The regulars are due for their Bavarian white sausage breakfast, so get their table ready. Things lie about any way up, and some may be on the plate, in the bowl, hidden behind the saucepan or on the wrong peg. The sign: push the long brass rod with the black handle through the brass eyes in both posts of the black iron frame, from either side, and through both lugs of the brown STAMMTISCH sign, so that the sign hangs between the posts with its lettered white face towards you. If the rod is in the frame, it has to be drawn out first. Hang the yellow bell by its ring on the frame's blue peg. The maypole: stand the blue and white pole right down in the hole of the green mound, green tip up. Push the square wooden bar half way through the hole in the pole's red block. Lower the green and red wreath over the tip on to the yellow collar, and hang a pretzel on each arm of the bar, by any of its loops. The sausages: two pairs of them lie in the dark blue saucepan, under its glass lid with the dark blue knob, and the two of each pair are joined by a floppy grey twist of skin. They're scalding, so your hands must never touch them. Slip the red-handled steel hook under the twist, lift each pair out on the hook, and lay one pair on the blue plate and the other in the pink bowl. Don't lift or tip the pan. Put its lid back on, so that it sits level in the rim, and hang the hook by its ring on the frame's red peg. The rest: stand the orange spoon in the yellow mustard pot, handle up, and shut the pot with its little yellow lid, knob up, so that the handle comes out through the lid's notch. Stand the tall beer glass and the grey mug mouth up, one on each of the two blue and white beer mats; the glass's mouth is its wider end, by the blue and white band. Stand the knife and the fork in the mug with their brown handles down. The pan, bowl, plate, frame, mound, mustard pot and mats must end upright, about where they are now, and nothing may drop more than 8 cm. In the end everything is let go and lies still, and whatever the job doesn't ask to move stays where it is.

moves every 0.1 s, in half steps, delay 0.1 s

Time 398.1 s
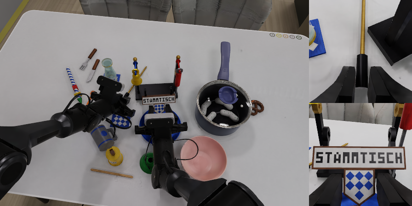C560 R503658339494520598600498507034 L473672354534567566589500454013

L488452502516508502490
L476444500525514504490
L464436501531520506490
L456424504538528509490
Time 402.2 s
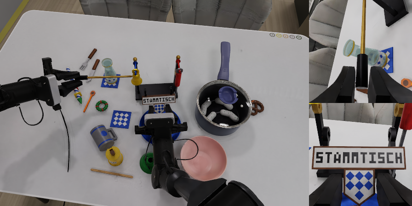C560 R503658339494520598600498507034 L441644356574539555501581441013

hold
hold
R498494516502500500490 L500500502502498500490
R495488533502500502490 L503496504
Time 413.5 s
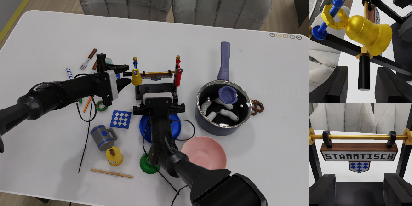C560 R501652352493517598600501507048 L478643360574537557504582442027

R503498467 L475494479498502500500
R504498447 L461488467
R503500435 L450478461498500500500
R503502453 L461484467496496499500
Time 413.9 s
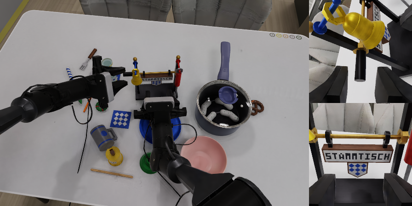C560 R502651347493516598600500507048 L474642357573538557504581441027

R504504475 L476494475493492497500
R505506491 L489506477487486494500
R508510497 L489512479482478490500
R506512497 L491516477478470487500
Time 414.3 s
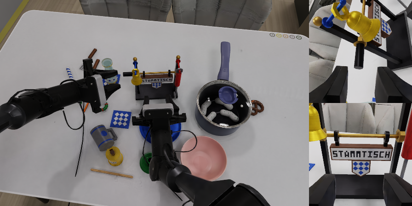C560 R501650343492515599600500508048 L470641353571539559508578438027

R506512497 L496520474474466486500
R506510497 L496522472472466486500
R504508497 L496524472472464486500
R502506500 L492524475472464486500
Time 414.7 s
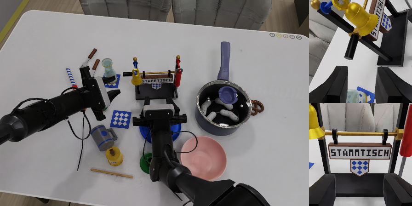C560 R502650342493516598600500507048 L469644349561543566527568431027

R500504500 L492522475472464486500
L488522475474466486505
L488520473474468486505
L488518475472470486506
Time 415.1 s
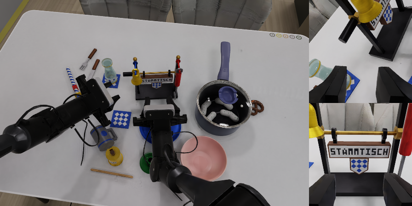C560 R502651342493516598600501507048 L467647345549550572549553430031

L491516477472470488500
L493514477470472488505
L495514477470472490500
L495512479470472490505
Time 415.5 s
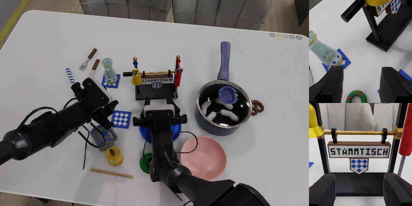C560 R502651342493516598600501507048 L465649341538559571566536434038

L495508482471472492500
L492504485473472492505
L490504485473472494500
L486506486473472496505
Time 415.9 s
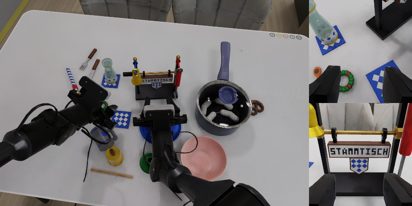C560 R502651342493516598600501507048 L463651338530570565581517444044

L482508487473472498500
L480510487473474496505
L482510485473474494500
L484510484473476492505
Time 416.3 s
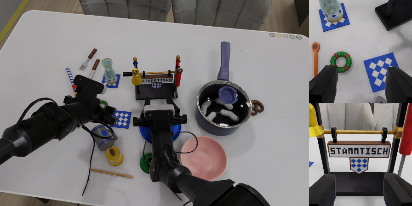C560 R502651342493516598600500507048 L461652335522579557591504459050

L482512485472476490500
L478512485470476488500
L476514485468478489500
L473514484468478489506
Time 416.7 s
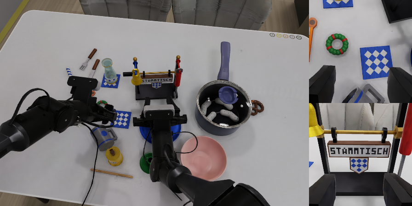C560 R502651342493516598600500507048 L460652331523585547596488476054

L471518484466480489506
L469522482464480489506
L469524480464480489500
L469524478462482489500
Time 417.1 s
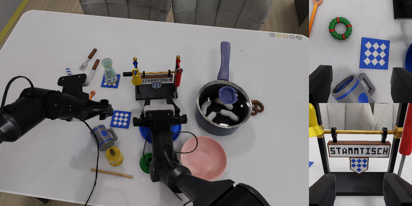C560 R502651342493516598600500507048 L457651329527590535596473495062

L468524476462482487500
L470526472459482486500
L473528470459480486500
L477528467457482484500
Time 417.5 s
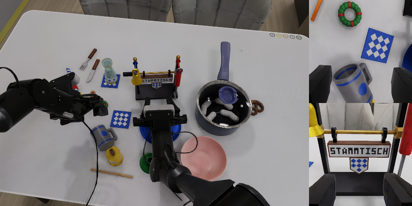C560 R502651342493516598600500507048 L454651327533591524592463513063

L479528465457482484500
L483530464457484484500
L487530464459484484500
L489528465466490487500
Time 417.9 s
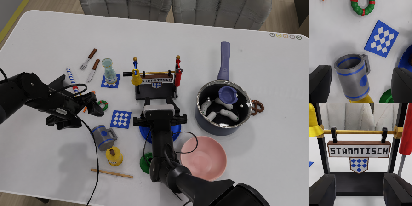C560 R502651342493516598600500507048 L452653325541590513585457531063

L493526465466492489500
L494526460464494487500
L496526460466494489500
L496524462468496489500
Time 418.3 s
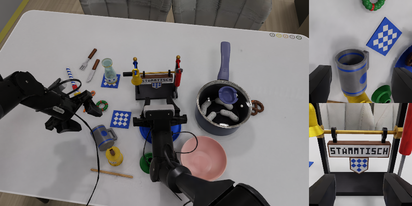C560 R502651342493516598600500507048 L451654324547588508578455543063

L497522466475500492500
L497520466477502495500
L497518466479504497500
L499518466479506497500
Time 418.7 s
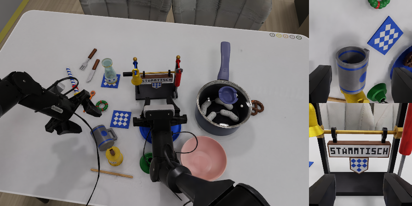C560 R502651342493516598600500507048 L451655324550586506574454549063

L497518466481506497500
L497518468481506497500
L498514472486506498500
L501510478490504499500
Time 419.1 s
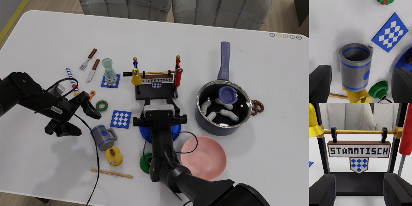C560 R502651342493516598600500507048 L451656322551586501574456551063

L500506486494504499500
L501506490
L499504492
L499502496
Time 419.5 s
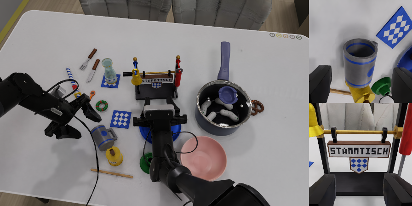C560 R502651342493516598600500507048 L451656320551586498574457551063

hold
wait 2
L504506499496502503500
L506510501495502505500
L514516502489506510500
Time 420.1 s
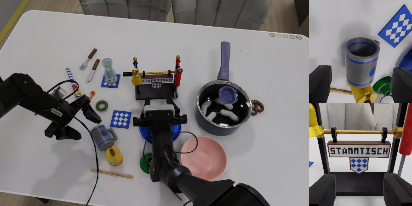C560 R502651342493516598600500507048 L451657319551586496574458552063

L519518505486508514500
L523526503492506511500
L522530501497504507500
L518528501
